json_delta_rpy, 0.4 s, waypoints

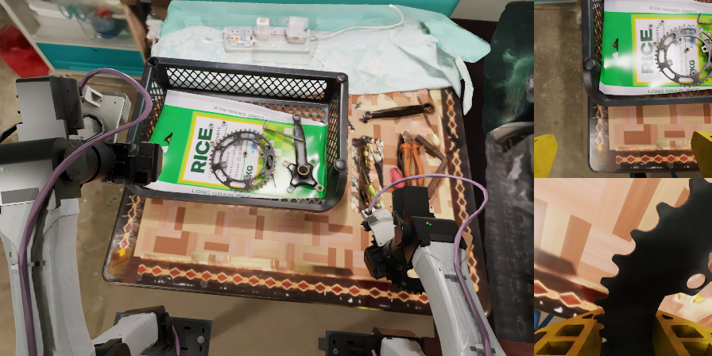R 184 -232 67, 1 -1 -100, 42 -91 1, 31. L 277 273 306, 49 0 -87, -2 -100 -1, 94. Camera 27 19 868, 38 1 -92, 8 -100 2

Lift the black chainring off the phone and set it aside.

{"right": {"position": {"x": -25.0, "y": 84.0, "z": -24.2}, "rotation": {"roll": 0.3, "pitch": 0.7, "yaw": 6.9}, "grip": 0.19}}
